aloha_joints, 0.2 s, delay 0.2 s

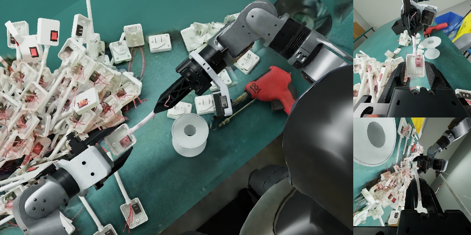R joints -52 -25 16 24 -95 -76 -22, 276 42 127, -2 97 -26, -35 23 91, 5. L joints -36 62 -38 28 -42 -38 -71, 275 125 108, 14 -92 -36, -94 -1 -35, 39. Camera 63 165 770, 27 -20 -94, -62 -78 -1
[-0.620, 1.074, -0.661, 0.496, -0.728, -0.661, -1.240, 0.48, -0.911, -0.433, 0.287, 0.424, -1.655, -1.319, -0.378, 0.06]

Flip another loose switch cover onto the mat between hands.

[-0.620, 1.075, -0.661, 0.496, -0.728, -0.661, -1.239, 0.35, -0.911, -0.433, 0.288, 0.424, -1.655, -1.318, -0.379, 0.54]
